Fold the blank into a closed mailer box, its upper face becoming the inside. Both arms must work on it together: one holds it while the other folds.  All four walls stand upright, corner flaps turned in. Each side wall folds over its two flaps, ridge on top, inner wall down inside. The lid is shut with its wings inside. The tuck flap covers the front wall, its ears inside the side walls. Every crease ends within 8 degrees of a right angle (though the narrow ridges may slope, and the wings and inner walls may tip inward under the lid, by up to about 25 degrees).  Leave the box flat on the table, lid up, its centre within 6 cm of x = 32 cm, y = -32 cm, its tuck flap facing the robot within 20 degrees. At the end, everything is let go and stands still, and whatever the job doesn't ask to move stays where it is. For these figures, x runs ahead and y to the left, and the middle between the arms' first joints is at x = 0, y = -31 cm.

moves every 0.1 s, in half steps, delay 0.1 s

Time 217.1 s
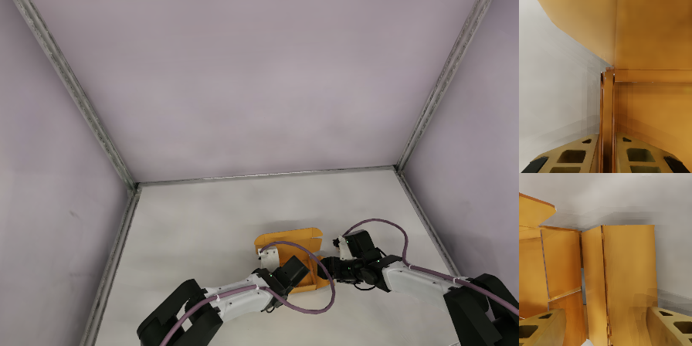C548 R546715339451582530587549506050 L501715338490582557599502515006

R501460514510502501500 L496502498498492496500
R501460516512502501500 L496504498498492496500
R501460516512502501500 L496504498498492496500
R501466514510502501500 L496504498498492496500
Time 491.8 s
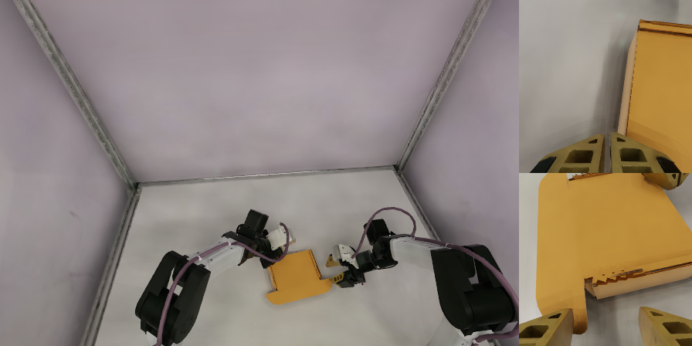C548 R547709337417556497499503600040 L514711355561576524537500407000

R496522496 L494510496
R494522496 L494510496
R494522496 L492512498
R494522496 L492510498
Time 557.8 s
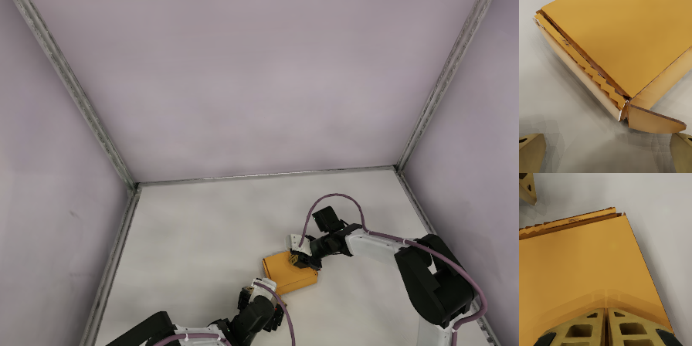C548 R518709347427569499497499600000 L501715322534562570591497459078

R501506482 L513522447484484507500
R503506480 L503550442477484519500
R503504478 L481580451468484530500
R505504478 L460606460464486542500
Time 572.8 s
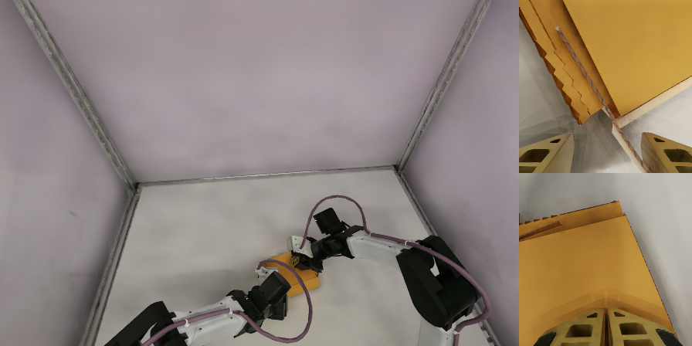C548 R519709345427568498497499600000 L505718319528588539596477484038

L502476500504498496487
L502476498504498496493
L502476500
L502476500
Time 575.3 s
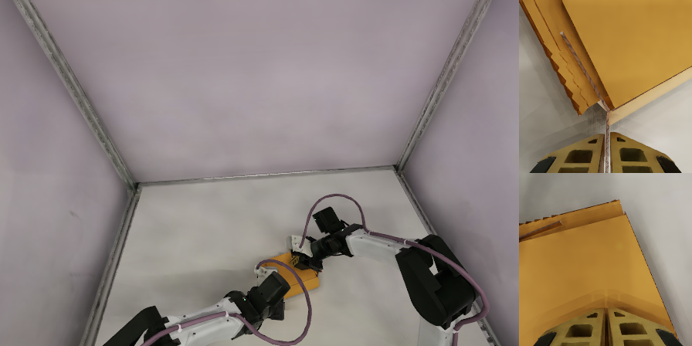C548 R519709345427569497497501600000 L505715319529587541596476484000

R497484514 L504498502494500498500
R497482514 L504498500490500495500
R501480518 L506498498486502495500
R505478522506500504500 L506496500482500495500
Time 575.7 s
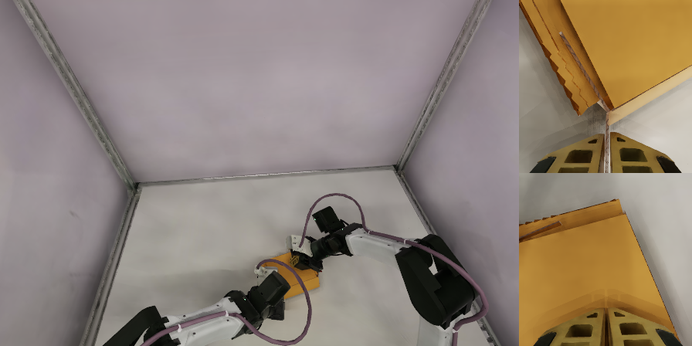C548 R519709345428569496497503600000 L505715318530587539595475485000

R508478528508500504500 L504496500482500495500
R510476531508500504500 L504496500482500495500
R512474535508500506500 L504498500482502493500
R516472539508502506500 L504498500480500493500
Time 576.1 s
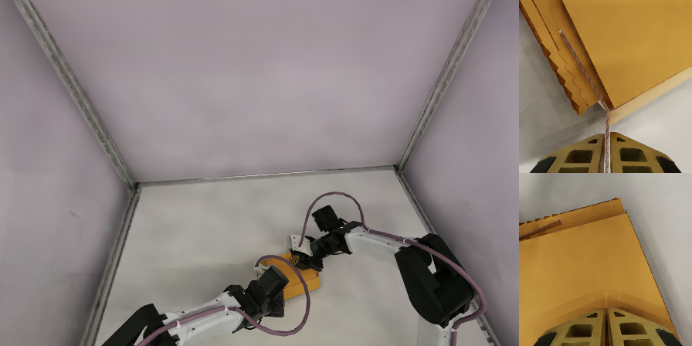C548 R519709345429570494495504600000 L506714318532589532595471487000

R518472543510502509500 L502498498480500495500
R518470545512502509500 L502498498480500495500
R512468543514502509500 L502498498480502495500
R506470538514502509500 L500500496480502495500
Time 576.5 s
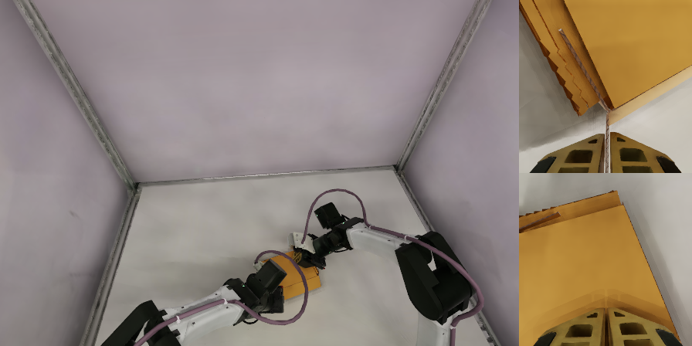C548 R522709346430571493496506600000 L506713318534590526594468489000

R502470536514502509500 L500500496480502495500
R500470536514502509500 L500500496480502495500
R500470536516502509500 L498498496478502495500
R500470536516502509500 L500498496478502495500
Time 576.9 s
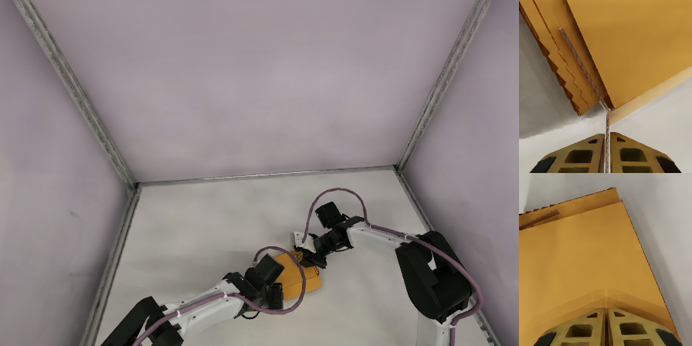C548 R522709347430571492496507600000 L506713318536591519593464492000

R498470532516502509500 L498498494478502495500
R494472528514500509500 L498500492478502497500
R489474519511498511500 L499504488478504497500
R487474513510498509500 L499504486476504497500
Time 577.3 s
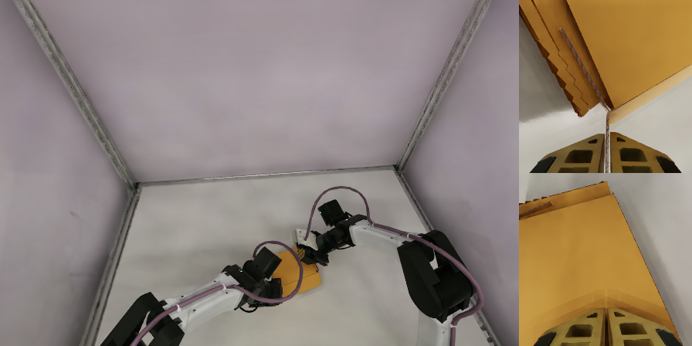C548 R524709349430571495497505600000 L506712320539591513592461496000

R487478509508498508500 L497506484474504497500
R488480507508498508500 L497504484474506497500
R488480505506498508500 L497504482474506495500
R490482501504498506500 L497504482474506495500
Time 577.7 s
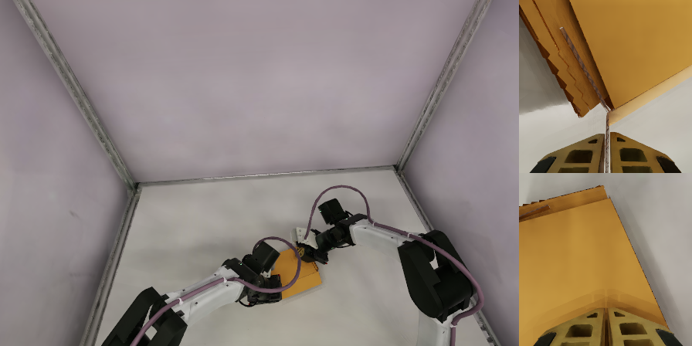C548 R524708350429571496497503600000 L506711320540591508591459500000

R492484500502498506500 L497504480474506495500
R494488498 L499504482474508495500
R494490498 L499502480474508495500
R498492498 L499502480474508495500
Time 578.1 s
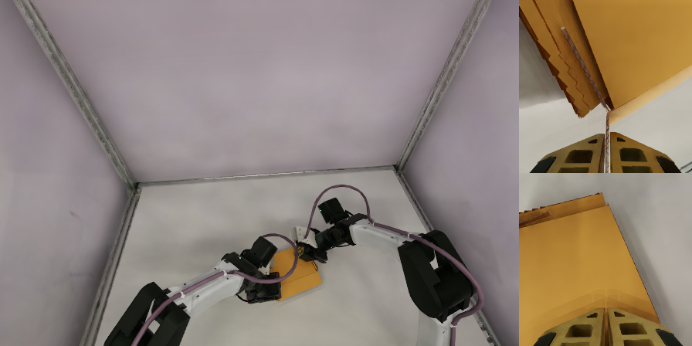C548 R523707351428569497497501600000 L506711320543590501590457503000

R498494498 L499502480474508495500
R500494498 L497502480474508495500
R500496498 L497502480472506492500
L497500478472506492500
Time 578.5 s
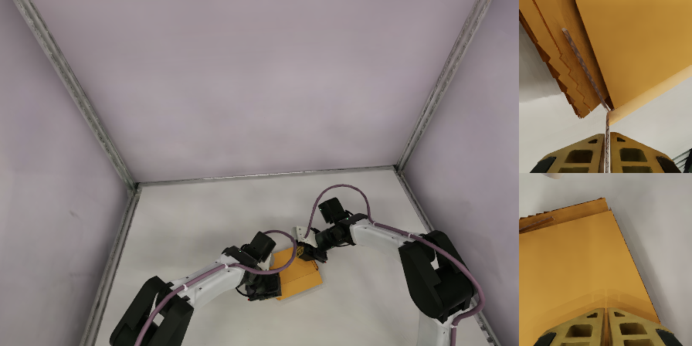C548 R523706351427568497496501600000 L507711321545589494589455506000

L499500478472506492500
L499500478472508492500
L499500478472508492500
L497500478472506492500
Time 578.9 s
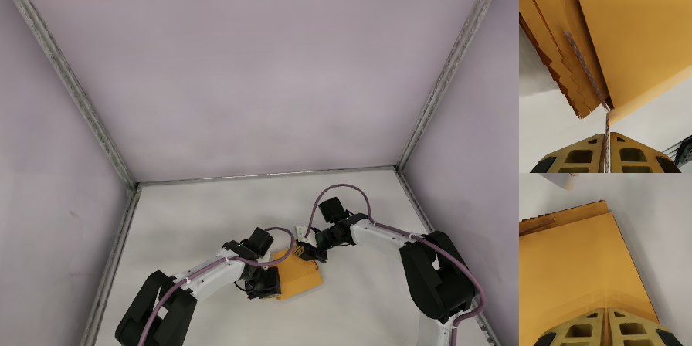C548 R523706351427568497496500600000 L507710321547587487588453510000

L497500476476506495500
L497500476480506495500
L497500476482506497500
L497500478484506497500
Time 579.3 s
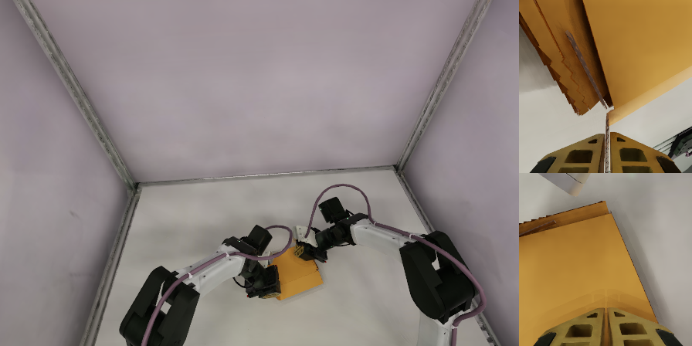C548 R523706351427568497496500600000 L507710321549586482587453512000

L497502480486506497500
L497502482488504497500
L497502486492502498500
L498500492
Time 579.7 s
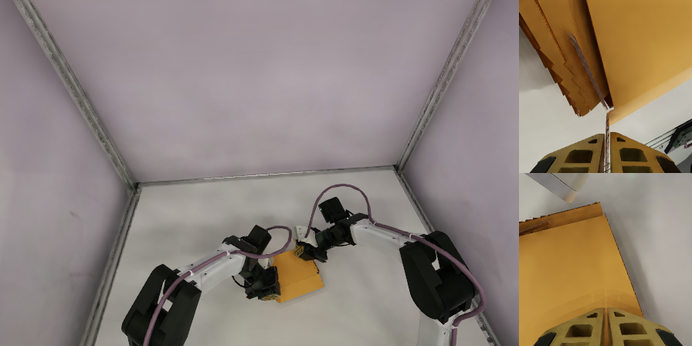C548 R523706351427568497496500600000 L507710319549584477587452512000

L498500496
hold
hold
hold
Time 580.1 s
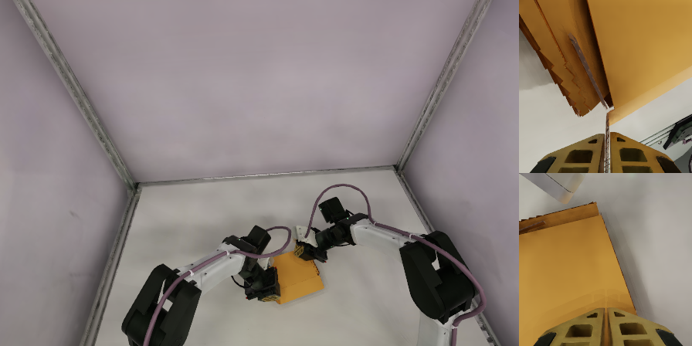C548 R523706351427568497496500600000 L507710318550583476587452513000

hold
R506484496
R510464495
R515446491500504498500
R519434489498508498500
R525440479498520498500 L494502502500502502500
R532454470494532498500 L490502503500504502500
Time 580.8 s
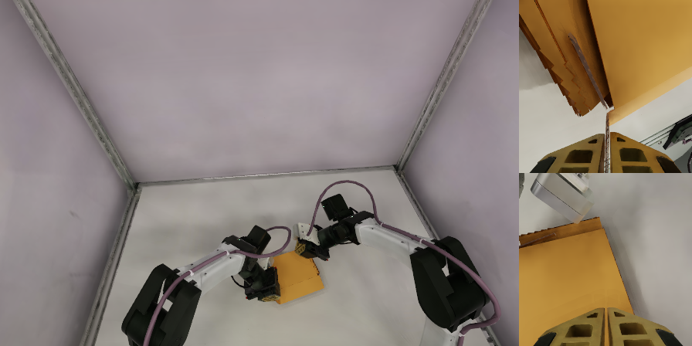C548 R523698350426567500497497600000 L507710318550583476587452513000

R538478458492542496500 L486502505500506502500
R538490462494546496500 L484502507500508502500
R532494472498550496500 L483500509500508500500
R527492475500550496500 L485498511500508500500
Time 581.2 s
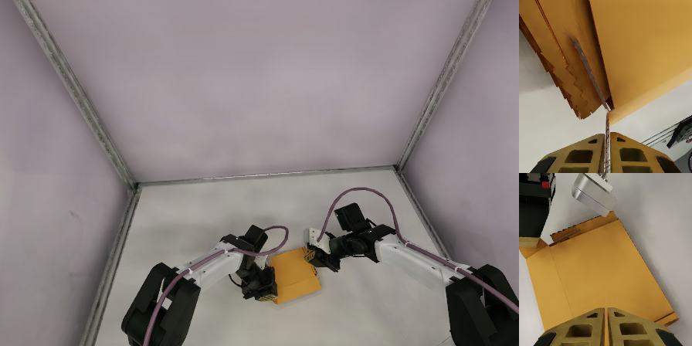C548 R529693341427568507511501599000 L504710318549583475587452512000

R521490475502550498500 L485498511502510500500
R521490477504550498500 L487496511502510500500
R513494477504552498500 L487498509502510502500
R503498476504552498500 L485496509500510502500
